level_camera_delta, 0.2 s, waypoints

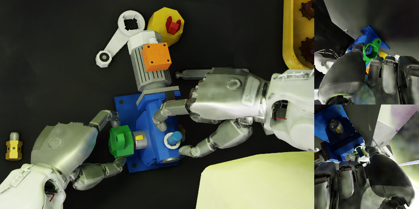R 212 730 182, -37 87 -33, 67 0 -74, 37, tips -49 -74 199, -45 -118 199, -22 -77 100, -1 -79 92, 17 -86 81. L 130 828 187, 69 70 16, -22 -1 98, 49, tips -51 70 198, -50 131 200, -20 76 100, 0 78 94, 19 84 83. Camera 900, 23 93 30, 97 -24 0

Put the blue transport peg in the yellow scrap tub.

R500499500500500500463t507486494i504512496 L504499500498502501452t500500500i500500500m500500500
